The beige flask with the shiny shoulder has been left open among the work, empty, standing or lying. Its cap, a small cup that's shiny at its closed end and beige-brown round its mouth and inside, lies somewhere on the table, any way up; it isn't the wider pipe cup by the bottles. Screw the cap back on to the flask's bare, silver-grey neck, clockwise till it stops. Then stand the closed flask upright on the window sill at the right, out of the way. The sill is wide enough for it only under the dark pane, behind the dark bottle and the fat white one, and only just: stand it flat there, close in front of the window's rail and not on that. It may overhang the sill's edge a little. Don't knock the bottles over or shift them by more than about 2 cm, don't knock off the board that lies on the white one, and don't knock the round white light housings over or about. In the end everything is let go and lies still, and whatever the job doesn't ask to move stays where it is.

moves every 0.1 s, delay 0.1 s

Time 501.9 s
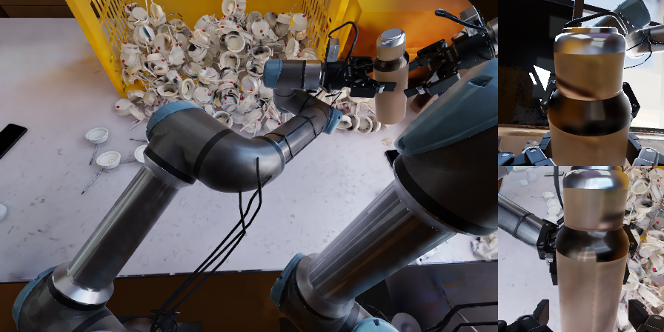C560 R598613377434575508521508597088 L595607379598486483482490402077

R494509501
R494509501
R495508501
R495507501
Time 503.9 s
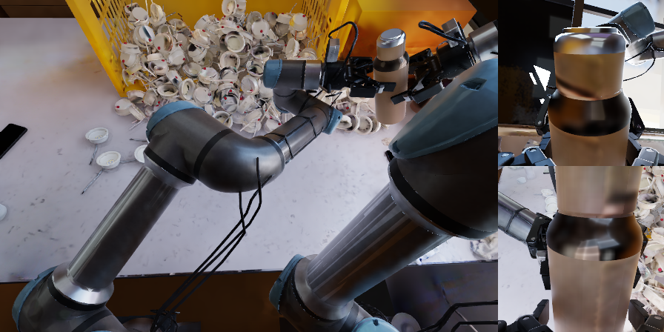C560 R594620378434575508521508597088 L595607379598486483482490402077

R499501500500500501460
R499501500500500501460
hold
R500501500500501500460
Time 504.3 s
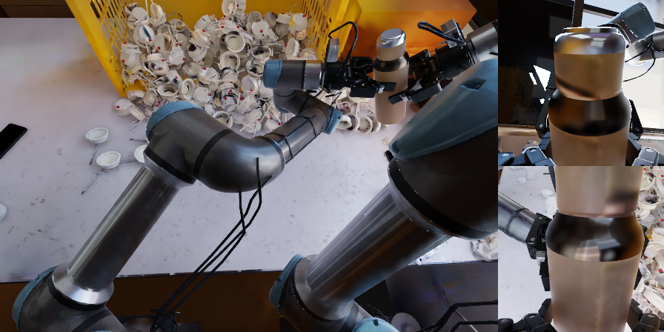C560 R594620378434575508521508597079 L595607379598486483482490402077

R500501500500500500460
R500501500500501500460
R501501500500500500460
hold
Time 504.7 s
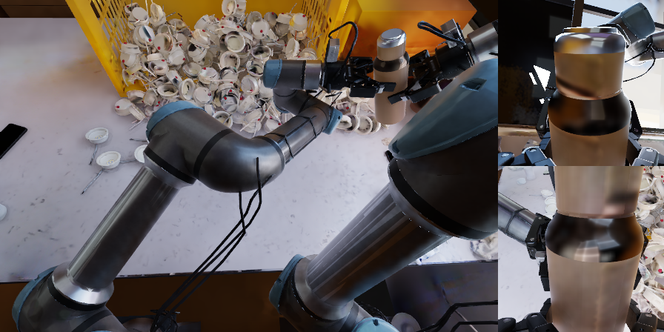C560 R594620378434575508521508597078 L595607379598486483482490402077

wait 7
L500500500500500500514
L500500500500500500511
L500500500500500500511
L500500500500500500511
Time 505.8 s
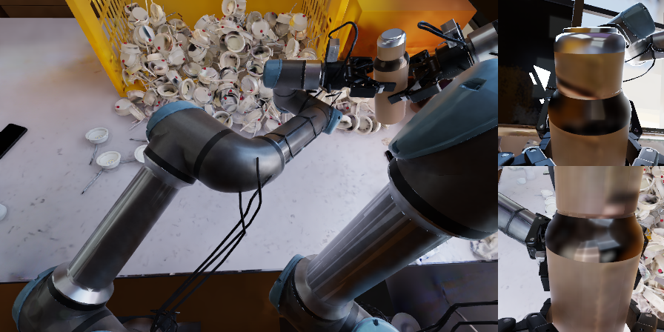C560 R594620378434575509521508597078 L595607379598486483482490402077

L500500500500500500510
hold
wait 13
R500494500
R501488501
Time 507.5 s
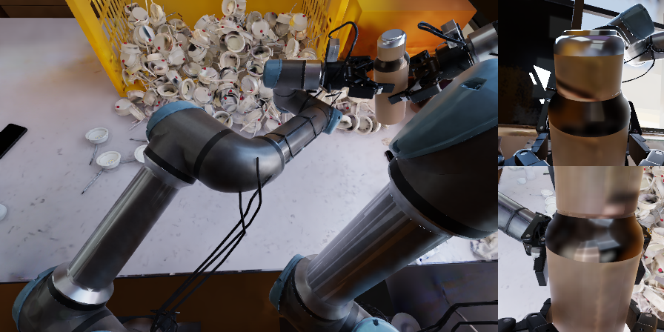C560 R594620378434575508521508597078 L595607379598486483482490402088

R504471502
R507456503
R510444503
R512437503
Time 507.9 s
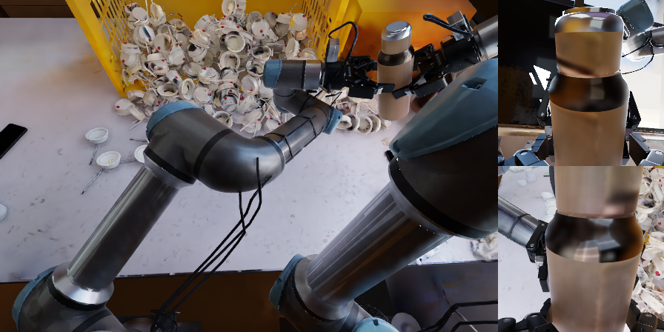C560 R595614379434575508521508597078 L595607379598486483482490402088

R510444503
R508453502
R505468501
R503481501
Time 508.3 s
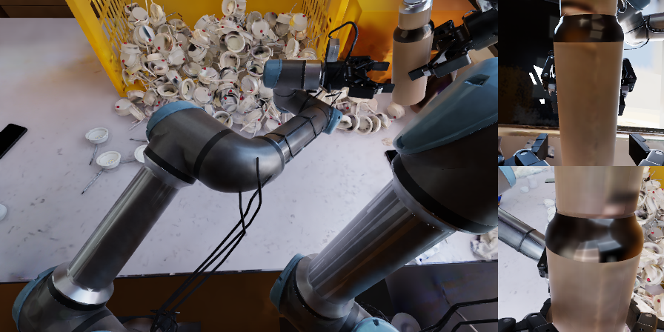C560 R597601380434575508521508597078 L595607379598486483482490402088

R502490500
R502496500
R501498500
hold
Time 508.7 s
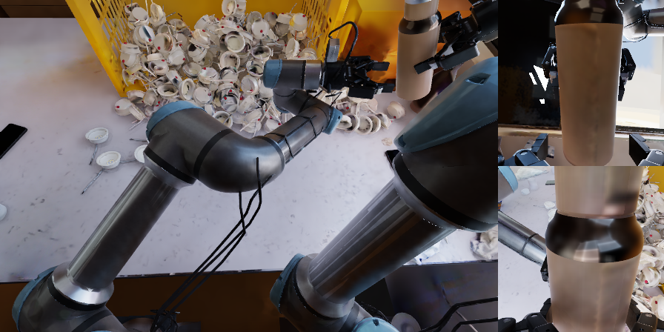C560 R597597380434575508521508597078 L595607379598486483482490402088

hold
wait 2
R501501499500501499490
R504503495498504497490
R508506488497507492490
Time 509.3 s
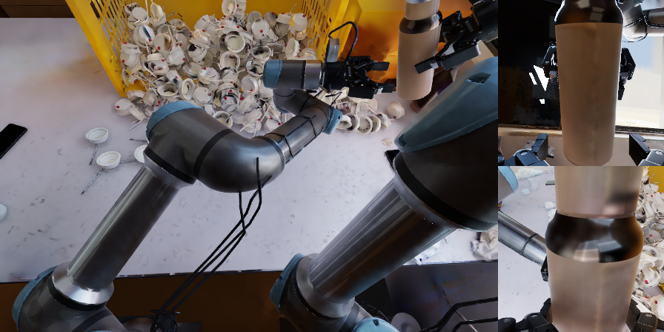C560 R598597380434575508522508597078 L595607379598486483482490402088

R512508480495512487490
R517511473493518482490
R521514466492524478490
R526516461492530475490
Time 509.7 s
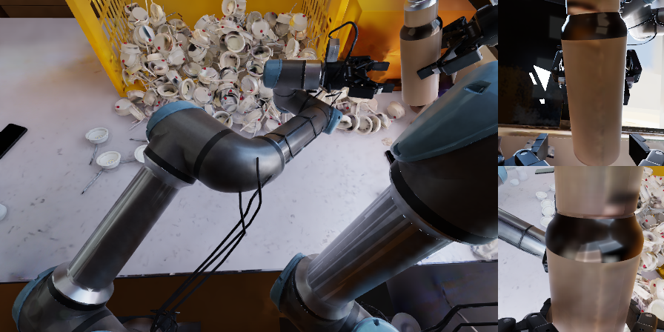C560 R601599376442581511531509595078 L595607379598486483482490402088

R529516456493535473490
R531516452495539472490
R531515450498542472490
R530514449501544472490
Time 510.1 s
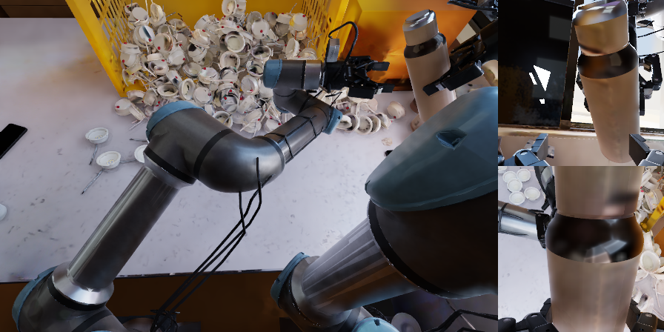C560 R607603366465592518557506582078 L595607379598486483482490402088

R528512450503544474490
R525510453505542477490
R522508457506537480490
R517505464507531484490
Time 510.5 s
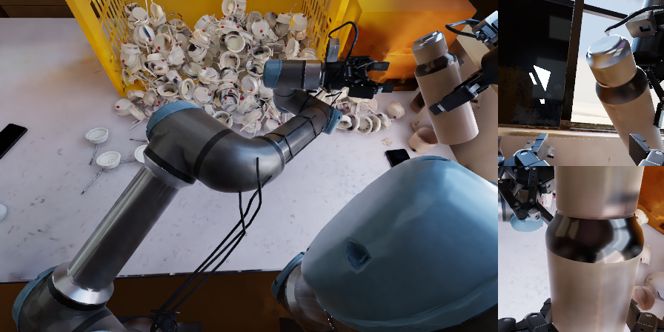C560 R614606354494596526582489557078 L595607379598486483482490402088

R512503473506523488490
R508502482504515492490
R504501490503509495490
R502500495502505498490
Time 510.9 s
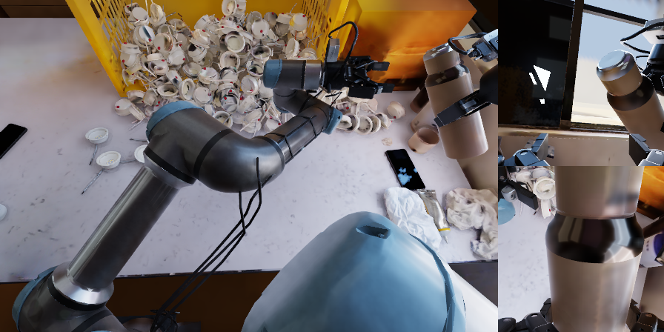C560 R618607347511595530590478538078 L595607379598486483482490402088

R501500497
hold
hold
hold
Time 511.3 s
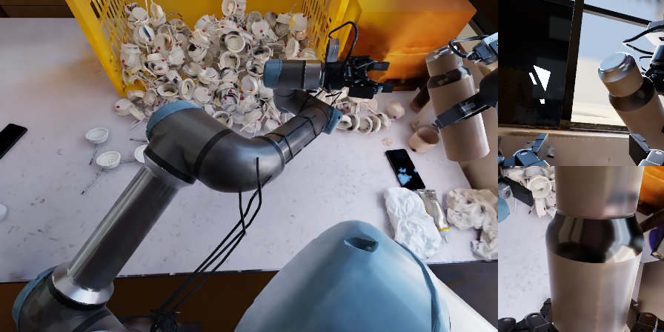C560 R618608346513594531591476535078 L595607379598486483482490402088

hold
R502499502500500499490
R509499507501503498490
R519498515502507496490
R532497524504513495490
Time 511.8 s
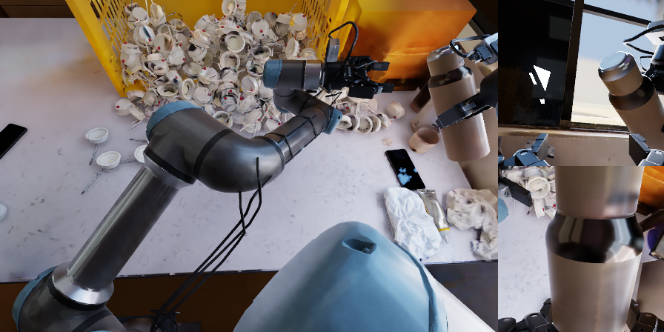C560 R619607346514594531591475533078 L595607379598486483482490402088

R545495534507519493490
R556493543511524491490
R565492551514529490490
R571491558518532489490
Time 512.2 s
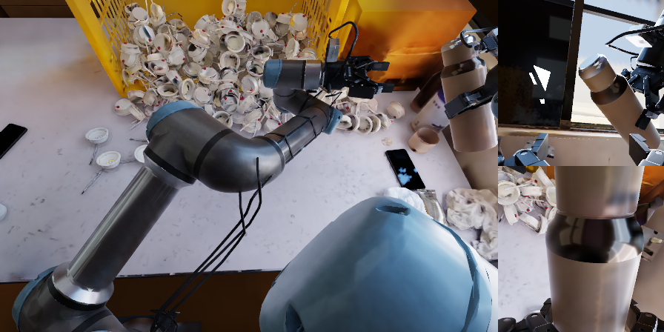C560 R628607353523591534593469519078 L595607379598486483482490402088

R575489563522535489490
R576488566526537489490
R575488567531539489490
R571488566534539490490
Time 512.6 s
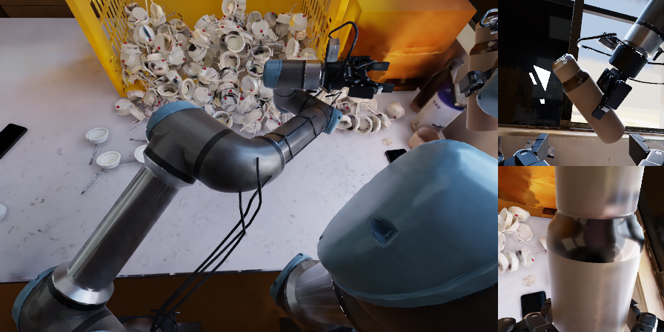C560 R646604367542582539591460486078 L595607379598486483482490402088

R566489564537538491490
R559490560539536493490
R551491555541533494490
R543493548541530496490
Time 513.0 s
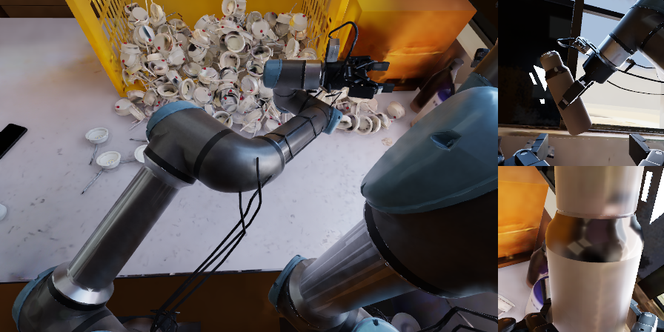C560 R663601383561565544577464447078 L595607379598486483482490402088

R535495542540527497490
R528497535537523498490
R521498528532519498490
R516500521527515499490
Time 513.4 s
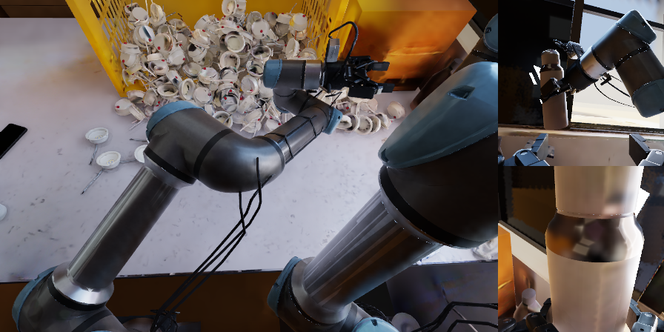C560 R672600393574548547560483422078 L595607379598486483482490402088

R510500515520511499490
R506501510513507499490
R503501506507504499490
R502501504503502500490
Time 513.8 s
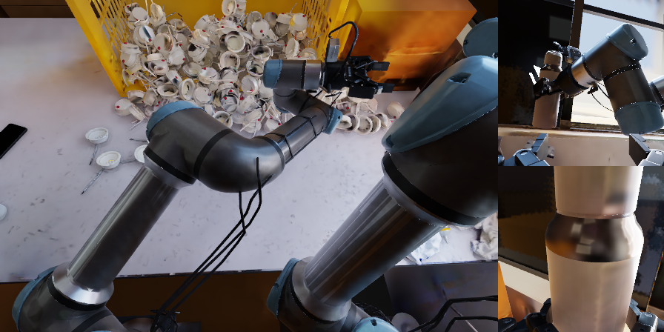C560 R675600397579539547552498414078 L595607379598486483482490402088

R501500503
R500500502
hold
hold
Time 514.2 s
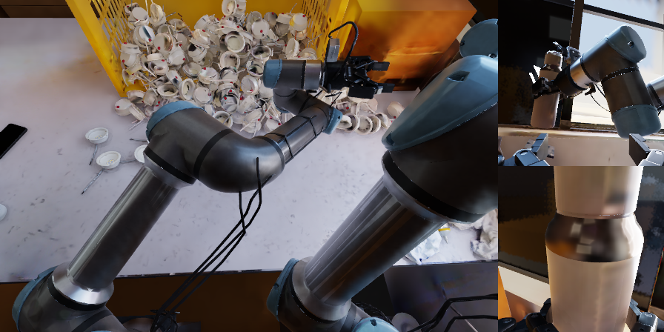C560 R675600398580538547551500414078 L595607379598486483482490402088

hold
hold
hold
hold
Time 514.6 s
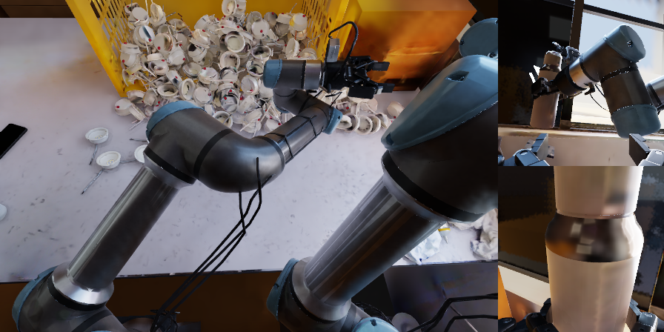C560 R675600398580538547551500414078 L595607379598486483482490402088

R508502505
R528506517
R553513532498500501490
R576520543498500502490
R585524546497500503490
R576523539497500503490
